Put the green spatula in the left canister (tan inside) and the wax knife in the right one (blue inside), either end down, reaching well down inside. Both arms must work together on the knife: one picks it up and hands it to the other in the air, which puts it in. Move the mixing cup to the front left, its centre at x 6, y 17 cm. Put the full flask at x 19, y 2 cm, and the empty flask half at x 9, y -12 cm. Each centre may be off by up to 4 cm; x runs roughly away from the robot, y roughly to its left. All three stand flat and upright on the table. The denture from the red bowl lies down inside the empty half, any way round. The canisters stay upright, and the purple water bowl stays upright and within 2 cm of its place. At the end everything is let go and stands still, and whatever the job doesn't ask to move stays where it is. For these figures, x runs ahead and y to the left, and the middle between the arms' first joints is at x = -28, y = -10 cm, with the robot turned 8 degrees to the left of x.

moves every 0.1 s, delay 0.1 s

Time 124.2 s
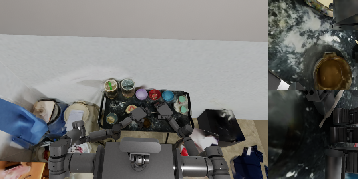C559 R558833389476596517501518402005e609796274 L523826367503595470539526588122e413777321

R500501500500500499506 L497492499500500500495
R501500500500500500506 L495489498500500500495
R500500500500500500507 L497491499
R500500500500500500507 L497492500500500500482
R500499500500500500506 L496489499500500500482
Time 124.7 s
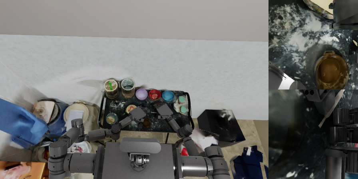C559 R558833389477596517501518402005e609796274 L522822366504595470539527588105e411775323

R500498499500500500505 L495487498500500500508
L495489499
R500499500500500500505 L496489499500500500479
R500497500500500500505 L495488499500500500478
R500497500500500500505 L495487498500500500509
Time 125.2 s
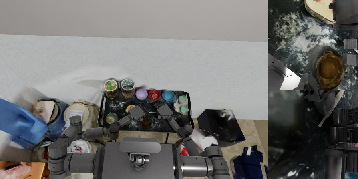C559 R558833389477596517501518402006e610796274 L519815365504595470539527588074e408770328

R500497500500500500505 L495488499
R500498500500500500505 L497491499e496488510
R501497500500500500505 L497492499500500500479e496487510
R500496500500500500507 L496491500501500500479
R500496500500500499507 L496491500500500500508
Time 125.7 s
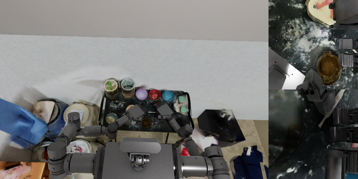C559 R558831389477596517501518402005e612796274 L517810365504595470539526588052e406766332

R500496500500500499506 L497492499
R501497500500500500505 L497493499
R500497500500500500506 L497494500
R500497500500500500506 L498494500e498488508
R500498500500500500505 L499496500e499488508
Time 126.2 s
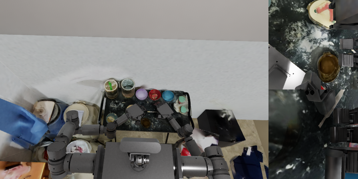C559 R558829389477596517501518402005e616796274 L516806364504595469539527588052e404762334

R500492500500500500505 L495488499501500500478
R500485500500500500505 L492479497500500500478
R500490500501500500505 L495487498500500500507
R501498501501500500506 L498497501
R500500500500500500507
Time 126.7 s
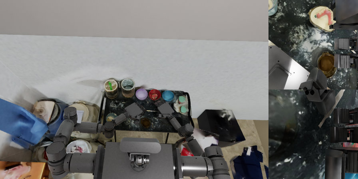C559 R558825389477596517501518402005e620795275 L514800363504595470539526588029e402757337

R500500500500500500507
R500500500500500500506
R500500500500500500505
R500500500500500500506
R500500500500500500506 L502499500499499499500e502502499
R500500500500500500505 L508497501495496494500e504506497
R500500500500500500506 L515495503490493489500e506512493
R500500500500500500506 L519492505486491484500e508517490
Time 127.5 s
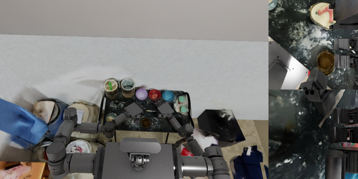C559 R558825389477596517501518402005e620795275 L517799364514592462536531588029e403760335

R500500500500500500506 L521489508481488479500e509521486
R500500500500500500507 L520487514478486477500e511523483
R500500500500500500506 L517489518477484475500e512524481
R500500500500500500505 L512491523476482474500e513525478
R500500500500500500506 L504494528475481474500e513524476
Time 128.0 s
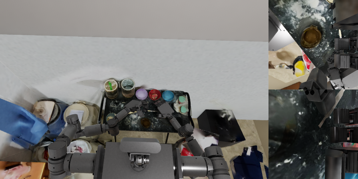C559 R558825389477596517501518402005e620795275 L526793371557558442531551580029e408770328

R500500500500500500506 L497498531475481474500e512522476
R500500500500500500506 L490504532477481476500e511520476
R500500500500500500507 L485509530479482478500e511517477
R500500500500500500506 L482513526482484481500e509514479
R500500500500500500505 L482514521485486485500e507511483
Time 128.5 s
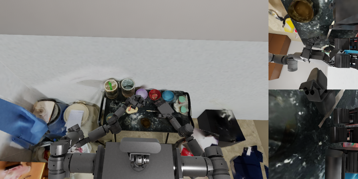C559 R558825389477596517501518402005e620795275 L522794389591493459533571562030e414781315

R500500500500500500505 L485512515489489489500e506508487
R500500500500500500505 L491508508494494494500e503504492
R500500500500500500506 L497503503498498498500e501501497
R500500500500500500507
R500500500500500500507
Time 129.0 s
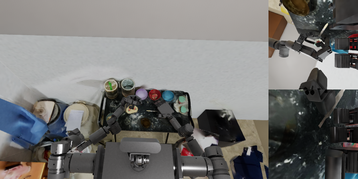C559 R558825389477596517501518402005e619795274 L518798394593480471534574558030e415784310

R500500500500500500506
R500500500500500500505
R500500500500500500505
R500500500500500500505
R497483499505503498505
R494465497510506496507
R493461495512508497507
R493462495512508497506e467503473
R492465492512508497505
